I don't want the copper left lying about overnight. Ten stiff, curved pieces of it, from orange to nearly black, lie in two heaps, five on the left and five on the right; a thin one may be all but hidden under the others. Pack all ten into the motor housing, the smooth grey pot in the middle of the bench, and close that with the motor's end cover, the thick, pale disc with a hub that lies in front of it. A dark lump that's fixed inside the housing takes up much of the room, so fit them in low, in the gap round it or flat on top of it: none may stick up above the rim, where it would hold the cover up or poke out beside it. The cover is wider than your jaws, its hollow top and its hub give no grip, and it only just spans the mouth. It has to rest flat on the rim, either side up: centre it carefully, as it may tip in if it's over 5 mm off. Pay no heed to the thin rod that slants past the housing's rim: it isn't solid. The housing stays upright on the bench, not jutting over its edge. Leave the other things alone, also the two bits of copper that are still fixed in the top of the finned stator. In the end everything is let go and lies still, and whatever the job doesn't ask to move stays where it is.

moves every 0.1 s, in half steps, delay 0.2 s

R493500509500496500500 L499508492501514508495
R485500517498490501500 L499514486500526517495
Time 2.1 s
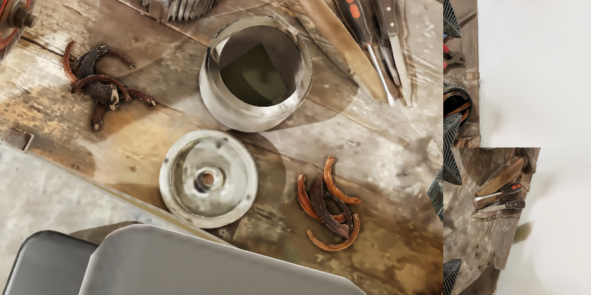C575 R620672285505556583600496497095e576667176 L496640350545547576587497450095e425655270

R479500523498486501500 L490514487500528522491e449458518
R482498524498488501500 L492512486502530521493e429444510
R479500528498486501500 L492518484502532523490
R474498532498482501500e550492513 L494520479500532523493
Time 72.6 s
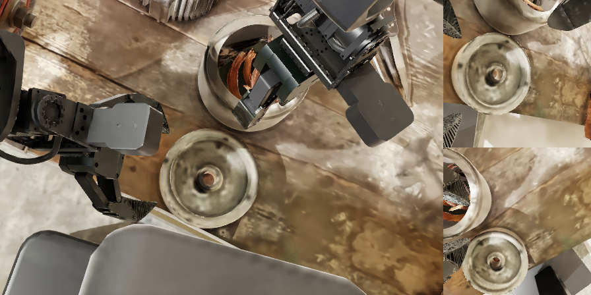C575 R552681296498599485415490448050e596572265 L524699279567574490485500401094e402624278

R515500479499538496509
R515498477499536496512e534490476
R517498476498536494509e537492475
R511500474497538497512
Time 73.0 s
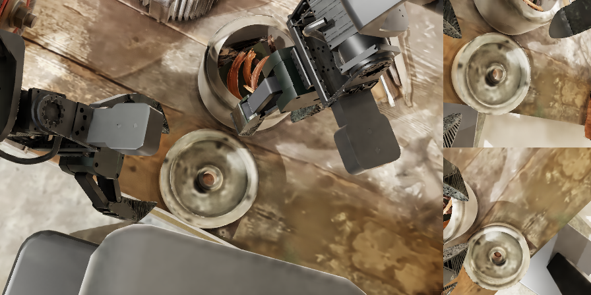C575 R554681291496599485404492473063e600568261 L524699279567574490485500401094e402624278

R511502474497538497509
R510502477499538496512
R510502477499538496509
R508504477497538497513
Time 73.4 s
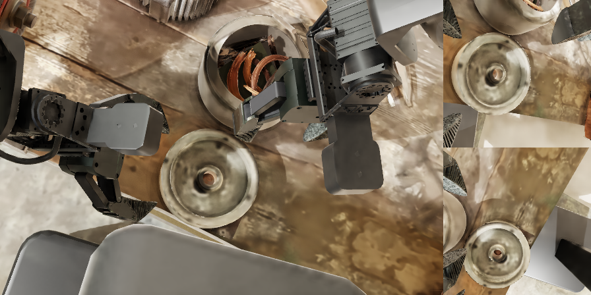C575 R555681286493599484400493505077e607566255 L524699279567574490485500401094e402624278

R507504480497536497509
R507506480499536496512
R505508479499538496508
R503508480497538499505
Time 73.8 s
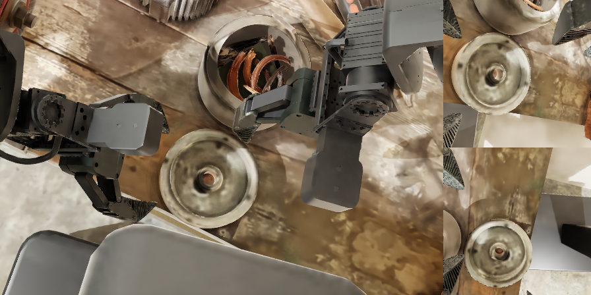C575 R556683283490598485406495533090e611564251 L524699279567574490485500401094e402624278

R502508484496536501500
R501510487497536503500
R501512487499538503500
R501512485498538501500
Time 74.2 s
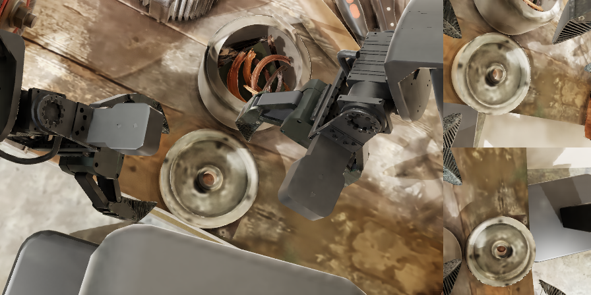C575 R556685281486598486416496554094e613564248 L524699279567574490485500401094e402624278

R499512486496538501500
R498514488497538503500
R498516488497538503500
R497518486496536501500
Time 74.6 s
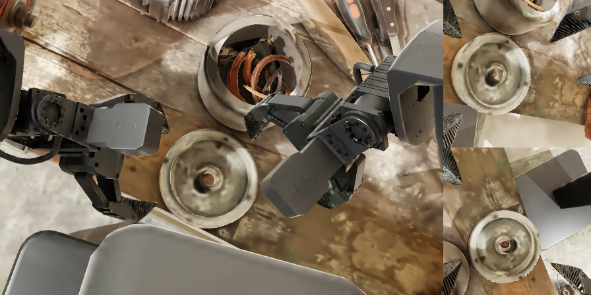C575 R556687279481598490435495576094e616565245 L524699279567574490485500401094e402624278

R495518487496536501500
R491518488497536503500
R494518490497536503500
R494518490496538501500
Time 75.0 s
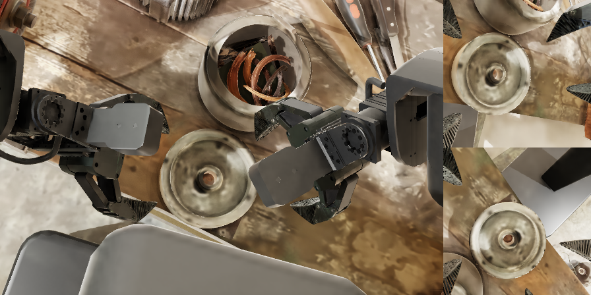C575 R555691277477597494458496591094e618567245 L524699279567574490485500401094e402624278

R491518488496538501500
R491518488497536503500
R493518488497534503500
R495512491498520501500
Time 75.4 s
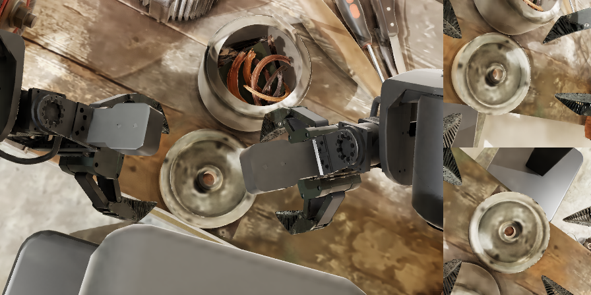C575 R554695276475597500489497599094e620571245 L524699279567574490485500401094e402624278

R495510491498518501500
R496512495499522503500
R495512491497522503500
R497508493498514501500
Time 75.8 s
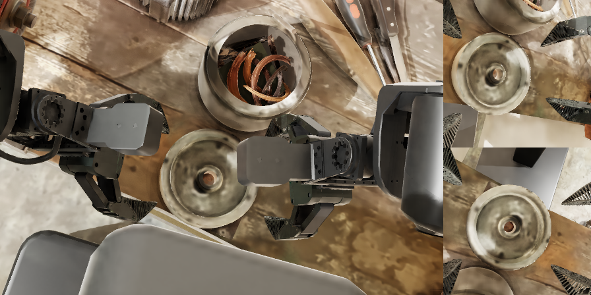C575 R554697275474597503503498600094e621573245 L524699279567574490485500401094e402624278

R499508496498514501500
R497508497498518501500
R497510497498522501500
R497508497498512501500
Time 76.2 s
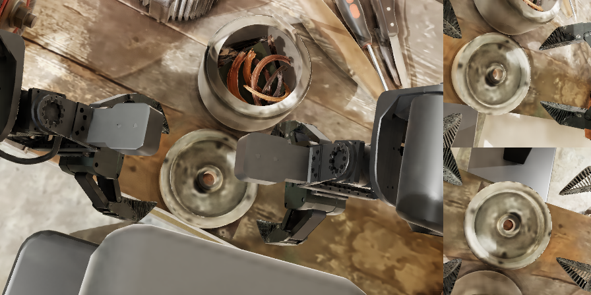C575 R553699274474596505515499599094e622576245 L524699279567574490485500401094e402624278

R499504496
hold
hold
hold
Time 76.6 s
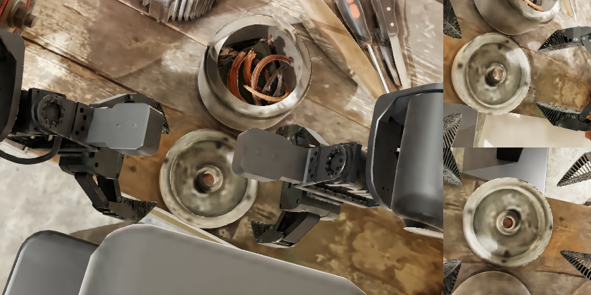C575 R553700274474596506521500598094e622579246 L524699280567574490485500401094e403625278

R500516500 L504516500
R496532501501500502500 L508532499501498502500
R493540498 L510538494
R492538497 L512534493
R495524498 L507522497
R491512499 L511512496
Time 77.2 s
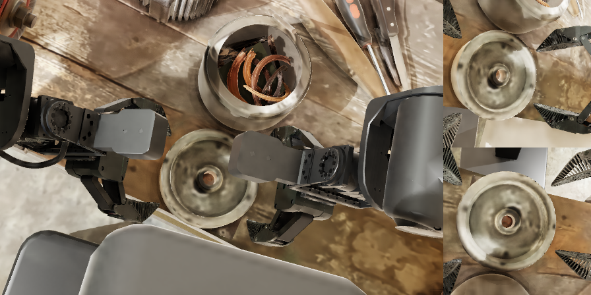C575 R552706275473596506521499598094e621581248 L526705280566575491486500401094e405627279

R486508501 L516506496
R482504503 L519504495
R484502502 L518502495
R489500504 L512498498
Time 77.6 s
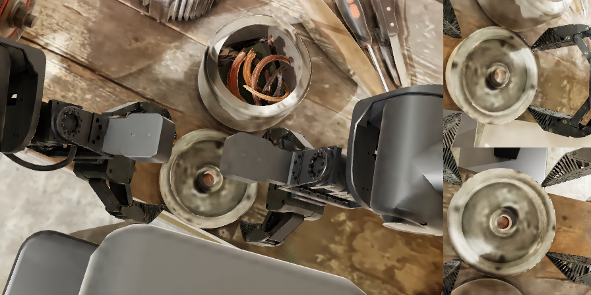C575 R549708275473596506521500598094e619583251 L528707279566575491486500401094e407630280

R493500503 L510496498
R490498502501500502500 L511494500501500497500
R492498501 L511492500
R490498502 L512492498499500496500
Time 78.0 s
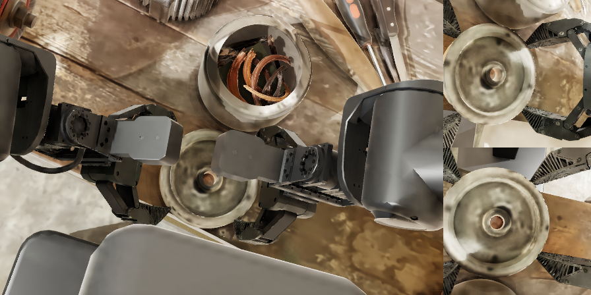C575 R548708275473596506521500598094e618584252 L530707279566575491486500401094e408631280

R487496501501500504500 L514490497
R487496501 L514490497499500496500
R487496501 L512490498
R487496501 L512490498
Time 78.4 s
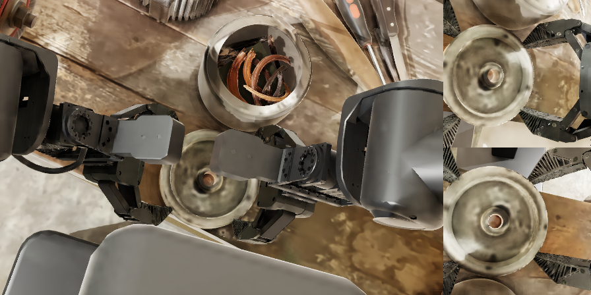C575 R547708275473596506521499598095e618584252 L530707279566574491487500401095e409631280

R487496501 L512490498
R489496500 L512490498
R489496500 L510490498
R489496500 L510490498
R489496500 L512490498
R489496500 L510490498
R484492502 L516486498500502494500
R478490504500500506500 L522480496501502491500
R478470504500500506500 L522462496502500493500
R478450504502498506500 L520442497500500494500
R479426508504498505500 L522416500502502493500
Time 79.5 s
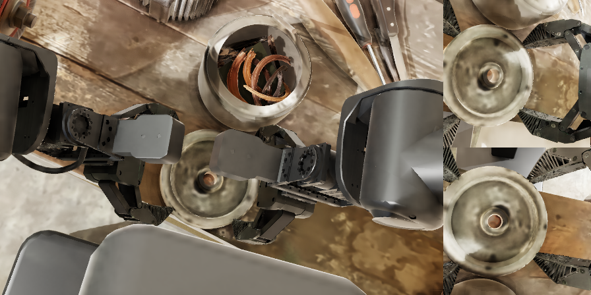C575 R547707275473596505522501597095e618582251 L530707278566574491487499401096e408630281

R481412512504498505500 L523400504503502492500
R481406512504498505500 L524394506505502490500
R482406514506498504500 L524394508505502490500
R484422519505498507500 L527410513505502492500
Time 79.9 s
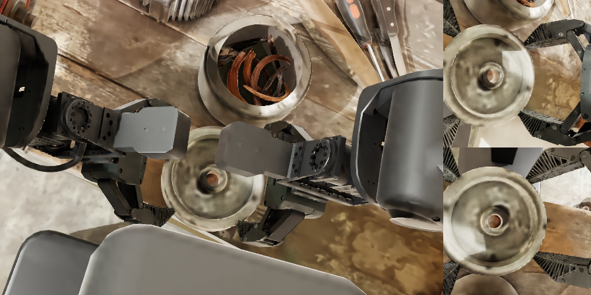C575 R547693274473596505522501597095e619574247 L530693278566574490487497401096e408627283

R487438528507498506500 L530424523505502492500
R497460546504498505500 L537448541505502492500
R504476565504498505500 L546464557503502490500
R506486575504498505500 L548474569503502490500e533514519
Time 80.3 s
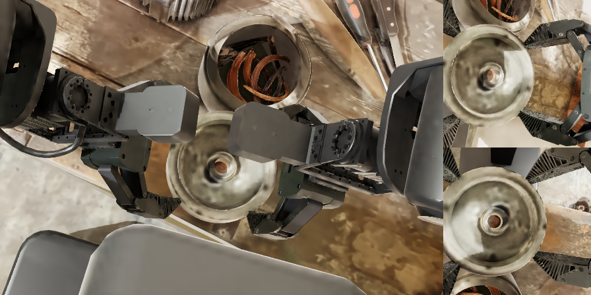C575 R549683280473596506522500598095e620568243 L532683283566574490487498401096e411624287

R507490572 L548476567502502493500e536516520
R499492554 L542478548502502493500
R500492556 L543478550502502493500
R503492563 L546476557502502493500
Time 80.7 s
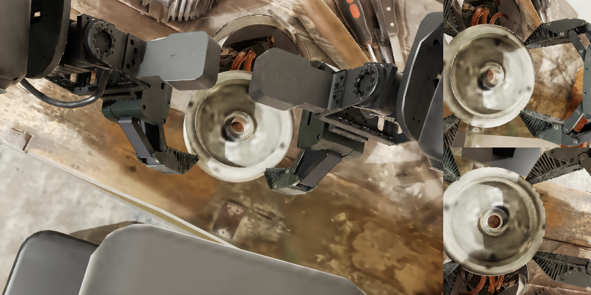C575 R554682292473596507522499598095e619568244 L537683295566574491487499401096e415625290

R500492556 L542476548502502493500
R497494546 L539478541501502491500
R497494542 L538478537501504491500
R496494538 L536478533502504493500
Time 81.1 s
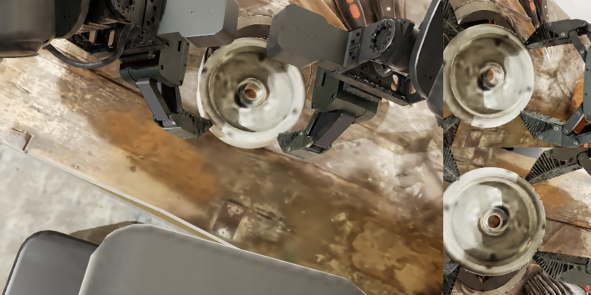C575 R558682302473596507522499597095e617569247 L541683305567574491488499401096e420625293

R493494531 L534478526502502493500
R490494523 L531478518502502493500
R488494520 L529476514502504493500
R487494516 L528476511502504493500
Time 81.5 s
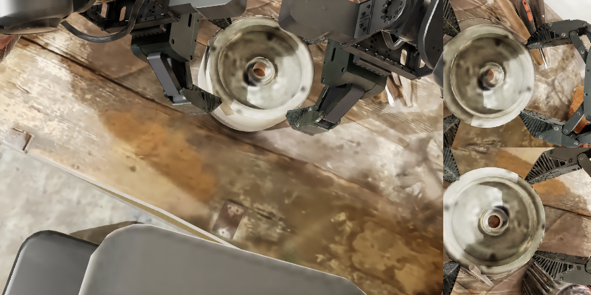C575 R560682309473596507522499597095e616569249 L543683312567574491488499401096e423625295

R485494512 L526478507502504493500
R485494510 L526478505502504493500
R485494510 L526478505502504493500
R485494510 L525478503502504493500
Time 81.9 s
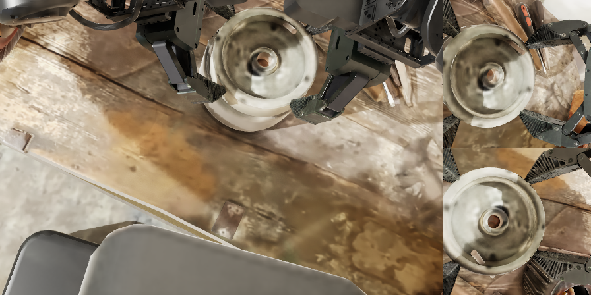C575 R561682312472596507523499597095e616570250 L545683315567574491488499401096e425625296

R484494508 L525478503502504495500
R483494507 L523476500502504495500
R482494503 L522476496502504493500
R480494499 L521478494502504493500
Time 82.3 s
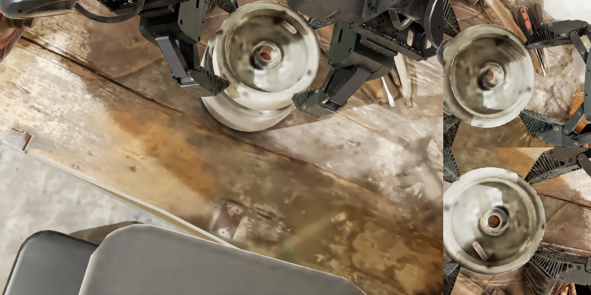C575 R562682314472596507523499597095e615570250 L545682317567574491488499401096e426625296

R480494499 L521478492502504493500
R480494499 L521478492502504493500
R480494497 L521478492502504493500
R480494497 L521478492502504493500
R480494499 L521478492502504493500
R480494499 L521478492502504493500
R481498495 L522482489502504493500
R479502491 L520486486502504493500
R480504493 L520488486502504493500
R479504495 L522486489502504493500
R480500497 L521484492502504493500
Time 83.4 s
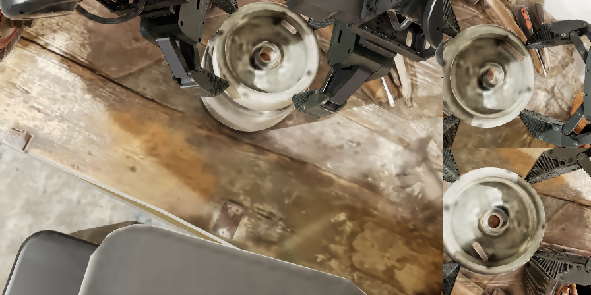C575 R562683313473596507523499597095e615571250 L545684316567574491488499401096e426625296

R480498497 L521482492502504493500
R484498498 L517484493500504496500
R489496498499498503500 L511486496
R493496498 L506488498501502497500
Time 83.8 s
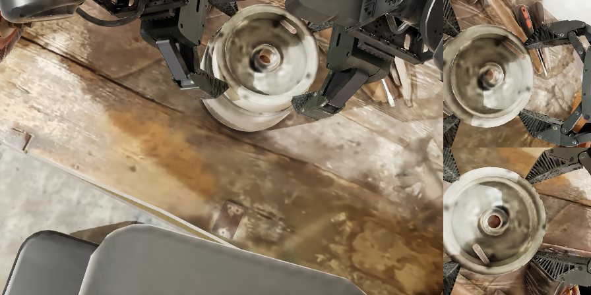C575 R562684313473596507522499597095e615571251 L545684316567574491487499401096e426625296

R497496499500498500500 L501490497502502499500
R502498499 L500492500
R506498500499498498500 L496494501503502501500
R514494497 L488492502
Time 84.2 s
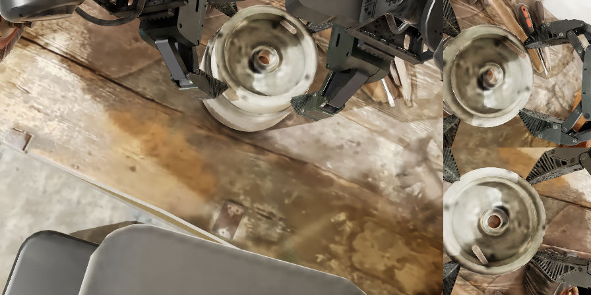C575 R562684313472596507521499598095e615571250 L545684316567574491486500401095e425624296

R520492497 L482490505
R529472497 L476470505
R535454495 L474450504
R534438500 L477434507
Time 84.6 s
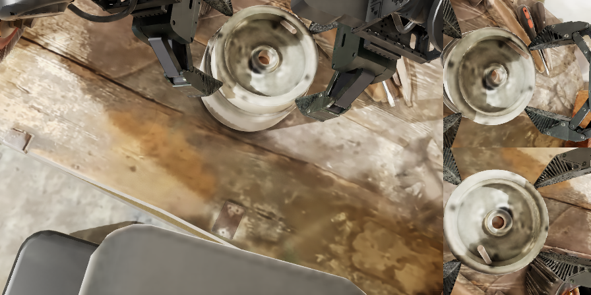C575 R565680311472596505521501598095e617569247 L541680316566575490486499401094e422622296

R532434498 L477430507
R522458500 L490454506
R512484504 L498480507
R506500500 L501496497
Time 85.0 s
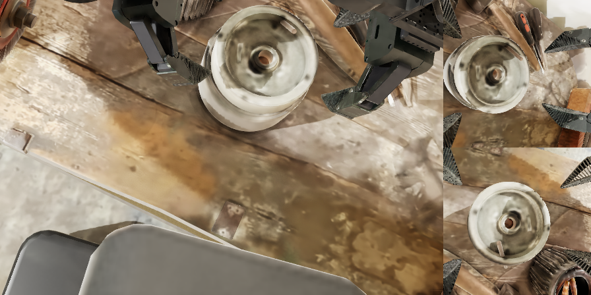C575 R569671311472596506521500598095e619565243 L537671318566574491486500401094e420618295

R506500500 L501496497
R506500500 L502496499
R506500500 L502496499
R504500500
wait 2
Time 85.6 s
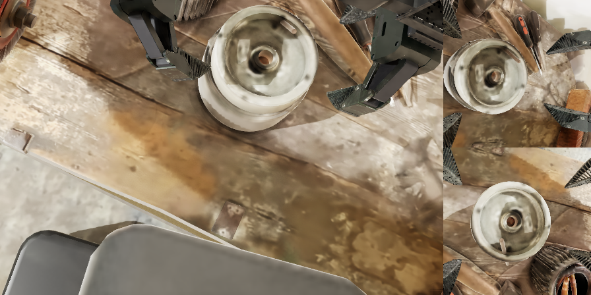C575 R570671311473596506521500598095e619564242 L537670317566574491486500401094e419617295

hold
hold
hold
hold
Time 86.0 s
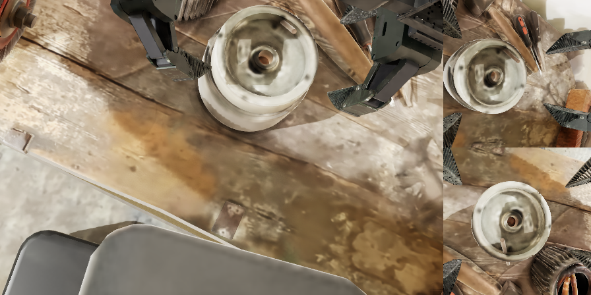C575 R570671311473596506521500598095e619564242 L537670317566574491486500401094e419617295

hold
hold
hold
hold
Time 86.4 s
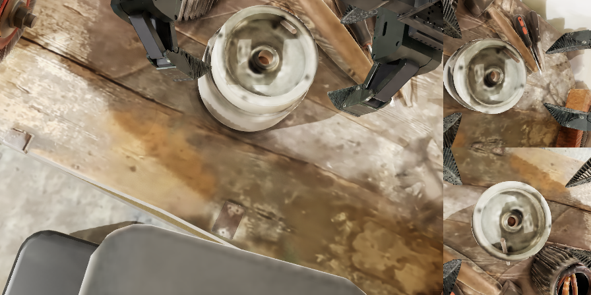C575 R570671311473596506521500598095e619564242 L537670317566574491486500401094e419617295

hold
hold
hold
hold
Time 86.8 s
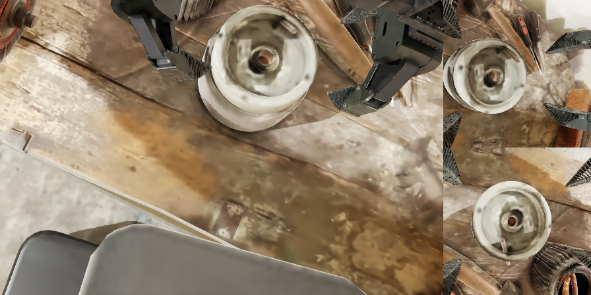C575 R570671311473596506521500598095e619564242 L537670317566574491486500401094e419617295

done
